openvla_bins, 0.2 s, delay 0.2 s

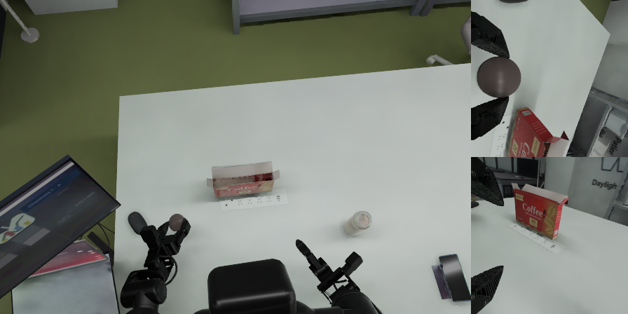R 229 318 1293, -45 -48 76, 45 61 65, 95. L -228 248 1370, 12 -49 86, 93 -24 -27, 67. Camera 1468, -2 -39 -92

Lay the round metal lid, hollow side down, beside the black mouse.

160 133 137 139 170 115 255 100 127 152 113 97 109 70
